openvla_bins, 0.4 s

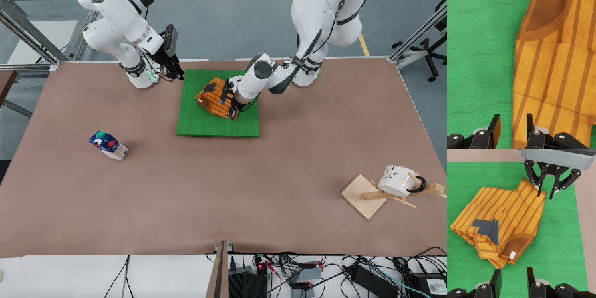R -191 -333 774, 45 30 84, 0 94 -34, 32. L 35 -193 922, -30 23 92, 27 -91 32, 32. Camera 932, -2 -34 -94

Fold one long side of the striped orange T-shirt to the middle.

128 128 128 128 128 128 91 129 131 138 128 128 128 93
